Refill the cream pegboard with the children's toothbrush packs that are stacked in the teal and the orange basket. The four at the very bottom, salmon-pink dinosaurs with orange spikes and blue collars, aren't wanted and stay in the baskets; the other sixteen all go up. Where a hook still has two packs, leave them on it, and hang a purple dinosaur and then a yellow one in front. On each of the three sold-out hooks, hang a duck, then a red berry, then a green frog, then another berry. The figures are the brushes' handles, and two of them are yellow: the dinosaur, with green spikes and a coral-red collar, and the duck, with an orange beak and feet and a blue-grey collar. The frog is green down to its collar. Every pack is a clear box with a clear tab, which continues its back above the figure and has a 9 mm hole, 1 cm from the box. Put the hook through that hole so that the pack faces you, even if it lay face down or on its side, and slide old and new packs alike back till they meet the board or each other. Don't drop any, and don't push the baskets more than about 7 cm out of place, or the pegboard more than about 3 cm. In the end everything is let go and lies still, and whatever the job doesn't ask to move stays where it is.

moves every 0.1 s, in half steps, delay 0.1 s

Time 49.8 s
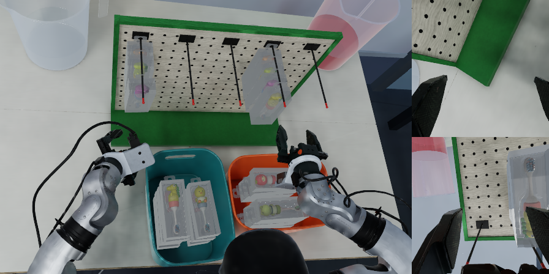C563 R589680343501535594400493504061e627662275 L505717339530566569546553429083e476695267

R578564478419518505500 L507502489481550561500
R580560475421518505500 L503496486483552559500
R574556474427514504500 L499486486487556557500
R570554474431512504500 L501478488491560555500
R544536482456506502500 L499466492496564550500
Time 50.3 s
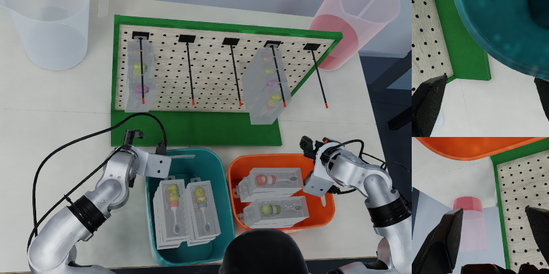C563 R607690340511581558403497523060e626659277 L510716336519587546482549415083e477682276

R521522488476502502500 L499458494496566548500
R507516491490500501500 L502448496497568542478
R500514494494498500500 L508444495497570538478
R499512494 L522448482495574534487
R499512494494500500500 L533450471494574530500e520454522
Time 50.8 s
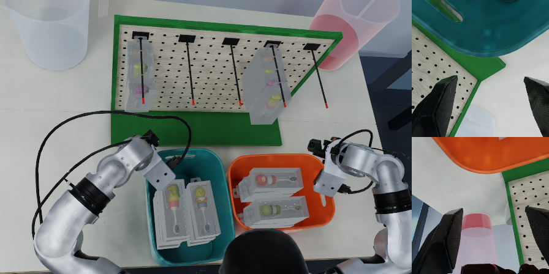C563 R612692339512588547403499526060e624659280 L512706333510593535427531439062e480675280

R499510494 L551458442484572527500e522450520
R498508496 L561468419474566526500
R498504500 L575484392466550525500
L582490378462536527500
L551502414472514518500
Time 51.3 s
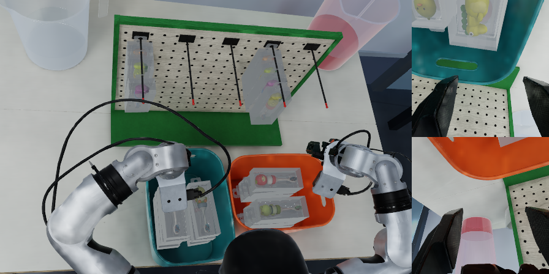C563 R612694338512589545403500525060e624659280 L526698318503598520402506482061e486663284

L520510457481500508500
L500504494492494499500
L504494502
L504492504
L503492506
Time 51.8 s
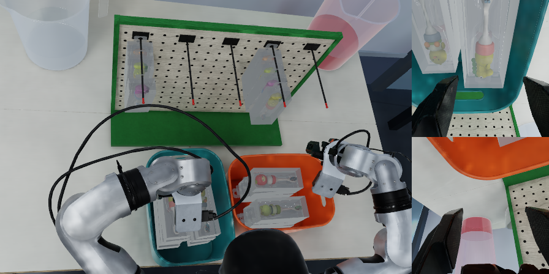C563 R611694338512589545403500526060e624659280 L530699309496600509401497486061e489657285

L503492506
L502494504
L502496502
hold
hold
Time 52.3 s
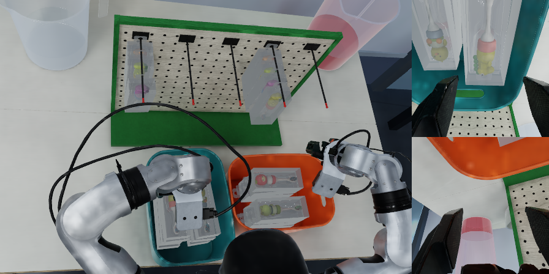C563 R612694338512589545403500526060e624659280 L530699310497600509401499485061e489657285

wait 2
L502520496502502500500
L505542492500504500500
L502562494
L498568498e498508502
L498556500e500498500
L494544501
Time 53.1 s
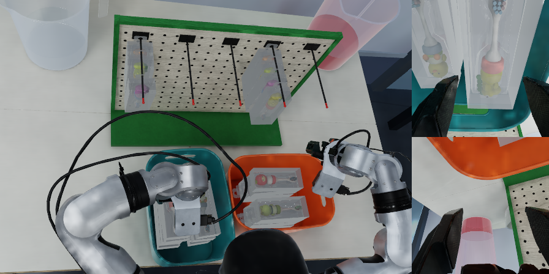C563 R612694338512589545403500526060e624659280 L532707309499600508401500487061e489660286

L494526501502500502460
L496514500502500502460
L496508498500500502460
L496506500500500502460
L496506500500500502460
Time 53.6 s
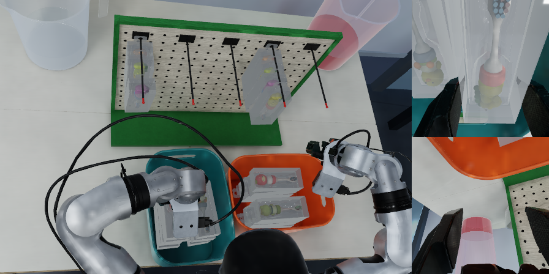C563 R612694338512589545403500526060e624659280 L531711309498600509401499487049e489659286

L496506500
L496506500
L496506500
L496504500
L496504500
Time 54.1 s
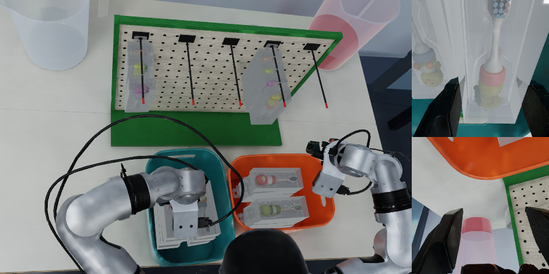C563 R612694338512589545403500526060e624659280 L531711309498600510401499487049e489659286

L496504500
L498504500
L498504500
L496504500
L498502500
L498504498
L498504498
L498504498
L498502500
hold
L496458500
L496414502502500498490
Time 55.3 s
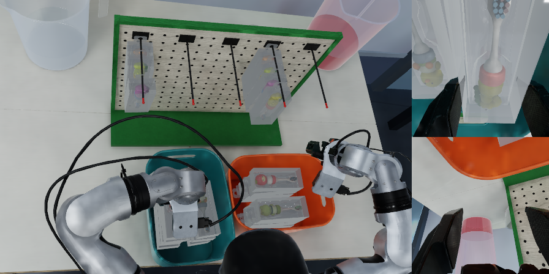C563 R612694338512589545403500526060e624659280 L531711309497599510401499487049e489659285

L495392514523504486490
L494398526544508476490
L485418535562512475490e454486428
L487428541572518480490e458498428
L483444541573520488490
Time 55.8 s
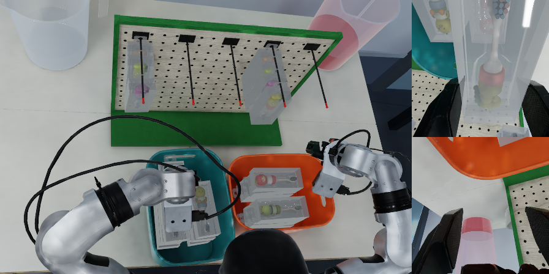C563 R612694338512589545403500526060e624659280 L527692314509593537401513491049e483655275

L481452541575520492490
L481456541577520496490
L481458539578518502490
L479460536574514506490
L479460532573512510490
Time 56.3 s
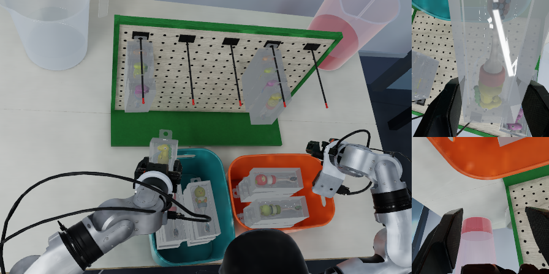C563 R612694338512589545403500526060e624659280 L521683322520560577402517511049e475659260

L478462526567506510490
L476466520565502509490
L475464516562498507490
L473464512560494507490
L473464508556490503490
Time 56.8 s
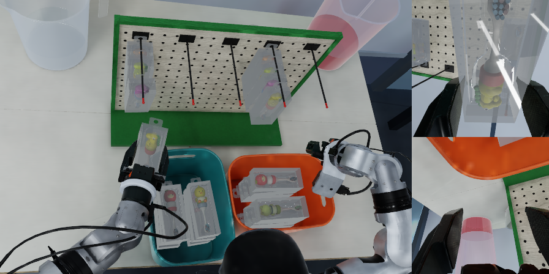C563 R612694338512589545403500526060e624659280 L515678327517521596402504517048e474662251

L471466506552488498490
L479474512538480497490
L482478519528472498490
L490486525514466501490
L488490527508462501490
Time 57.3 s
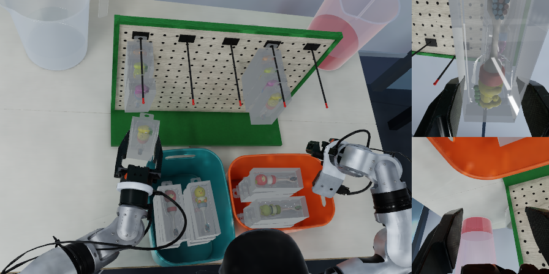C563 R612694338512589545403500526060e624659280 L511674331504494600400500504048e473664258

L493490517504474502490
L491490507504486500490
L490490499504494500490e496508496
L496492500
L500488500
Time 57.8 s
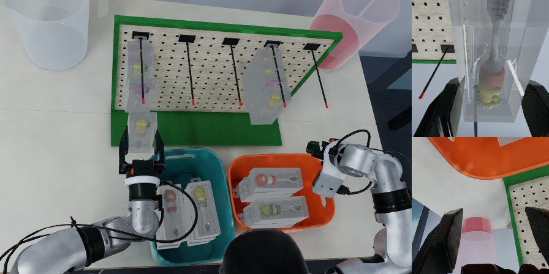C563 R612694338512589545403500526060e624659280 L509675333490493599401499490048e475666267

L502482500
L500496500
hold
hold
hold
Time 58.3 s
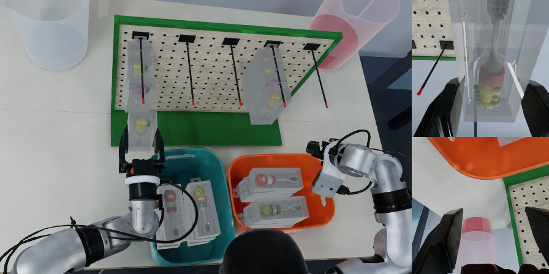C563 R612694338512589545403500526060e624659280 L509673333490491599401500490048e474666266

hold
L498500502
hold
L497500510
L497500518
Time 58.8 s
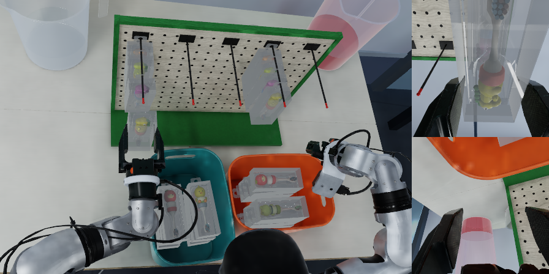C563 R612694338512589545403500526060e624659280 L509673334490491599401499490048e474666266

L498500524
L498498526
L497498532
L495498536
L494496554
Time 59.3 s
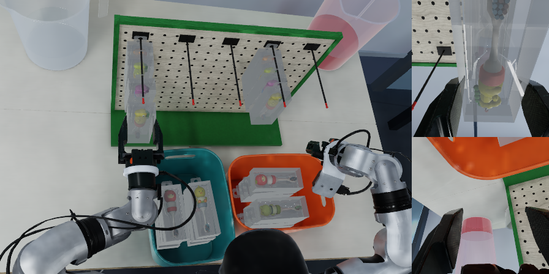C563 R612694338512589545403500526060e624659280 L509674339490491599401499490048e475667269

L492494568
L491494555
L491494537
L495492516
L499492508
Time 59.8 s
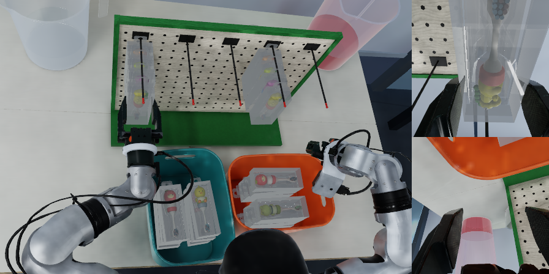C563 R612694338512589545403500526060e624659280 L508674349490491599401499490048e477669274

L500492502
L500492502
L500492502
L500492502
L500492500
L500494500
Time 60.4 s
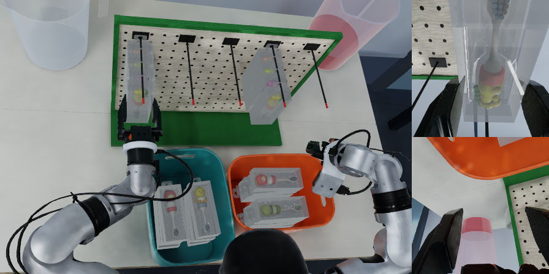C563 R612694338512589545403500526060e624659280 L507674350490491599401499490048e477669275

L500494500
L500494500
hold
hold
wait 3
R455506482492488499500 L500500500500500500521
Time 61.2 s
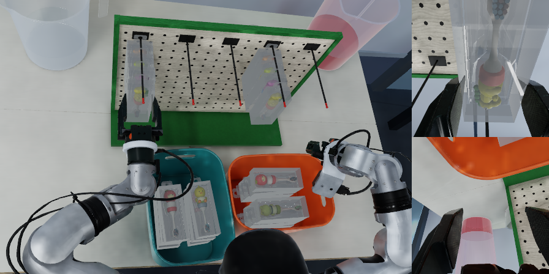C563 R612694338512589545403500526060e624659280 L507673350490491599401499490048e477668275

R412512467484476499500 L500500500500500500521
R377518454478468500500 L502502470496500500518
R374518451476470500500 L507508440492500499500
R376516448476472502500 L510518425476500498500
R380514446478474502500 L514530427460502495500
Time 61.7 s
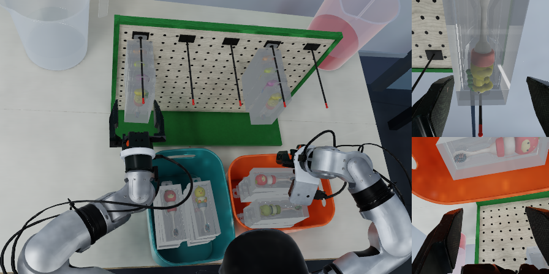C563 R591697331505594534400503507060e619657285 L506672344488492599401499488068e476667271

R382514444478478502500 L496542450449498490500
R380512444480480500500 L487556469441496487500
R380510444482482501500 L475564482433492482492
R382508444482484501500 L467564481429488480492
R384506444482486501500e406470520 L460566479426484478495
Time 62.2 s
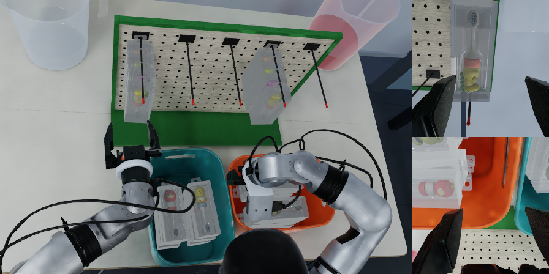C563 R567701320502598520401504489060e607653294 L504676336485522596401503484065e475662262

R384504444484488499500e397472511 L458568474426482476500
R430502468490496499500 L458564470424480478500
R473502490494504501500 L458562468423480480500
R500494506500506504500 L461556467425478484500
R502496504 L459556462425476488500
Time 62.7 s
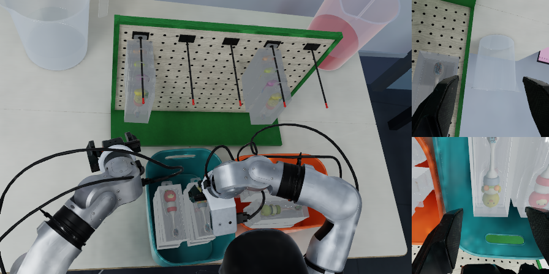C563 R547703310502599510402504479060e590650297 L494688331480573566406505466061e476659264

R502496504e499484488 L474538474449486492500
R500496504e497484490 L485522483472494496500
R502498502 L495512492490498499500
L502510494494500500500
L502510496
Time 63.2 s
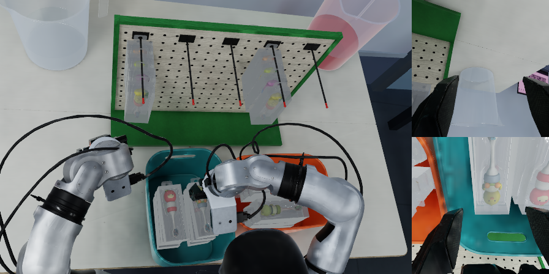C563 R547702311502599510402504480060e590648296 L489693328479588543410499457061e478659269

L502510496
L502508496
L502506498
L500504498
hold
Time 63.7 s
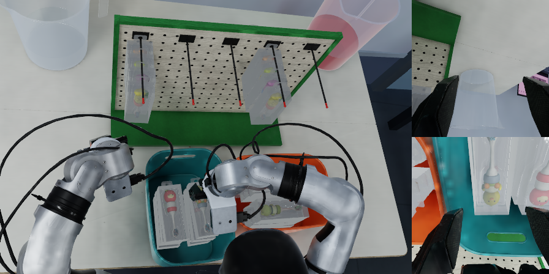C563 R547702310502599510402504481060e590648296 L490693327479588542410499457061e478659269

hold
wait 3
R502536504
R501572506500498500500
R503586508
R501578506
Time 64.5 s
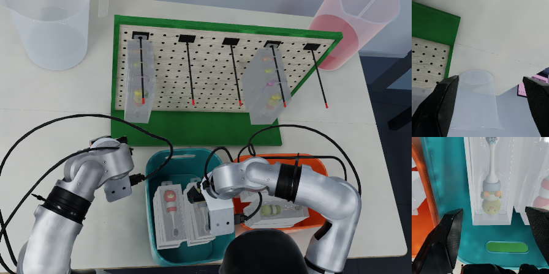C563 R547709310501600509402503480060e590650297 L490694327479589542410499457061e478659269

R502554504
R502540502
R502520502502498500460
R500512502502498500460
R500506502500498500460
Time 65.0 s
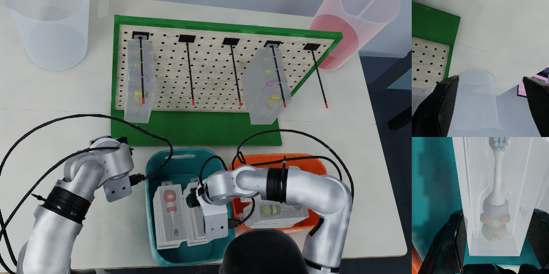C563 R547718311501600510402503479049e588654300 L490694327479589542410499457061e478659269

R502506500500500498460
R502504500500500498460
R502504500
R502504500
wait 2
R500456500
R500408500
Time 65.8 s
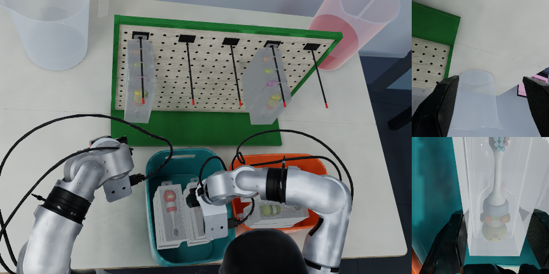C563 R547719311501600510402503479049e588654300 L490694327479589542410499457061e478659269

R515376513511494513490
R528374526522486526490
R555392541542478532490
R566404550557474533490
R574422552570478532490
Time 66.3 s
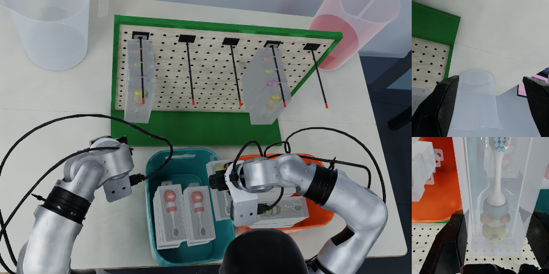C563 R556695318487595527403494475048e603648291 L490694327479589542410499457061e478659269

R570434548574480528490
R569446544579488521490
R567456540579496517490
R565460536579506513490
R565462534579512511490
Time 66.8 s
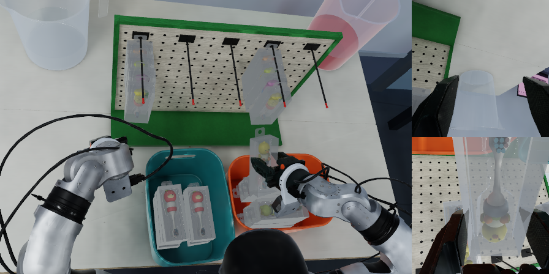C563 R574684329469564570406490467048e626658274 L490694327479589542410499457061e478659269

R564462529576516508490
R566462528574518506490
R564458523570520506490
R567456520568520506490
R561456515558518507490
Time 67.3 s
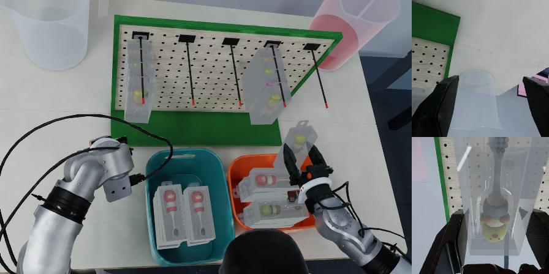C563 R591679335481518596402499481048e631667259 L490694327479589542410499457061e478659269

R555462515550516506490e498490504
R536472527532510505490e498486528
R513478535520504502490
R498462526518500501490
R501480512510500501490
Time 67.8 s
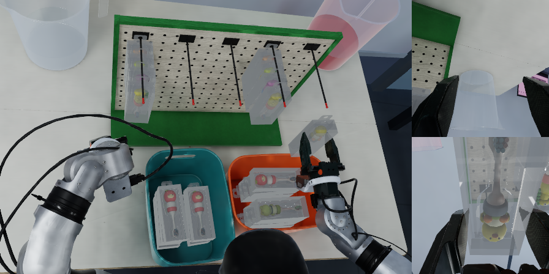C563 R599676341489494599401500489048e631666261 L490694327479589542410499457061e478659269

R504486502506500500490
R498488500
R496492498
R498492498
R498494498
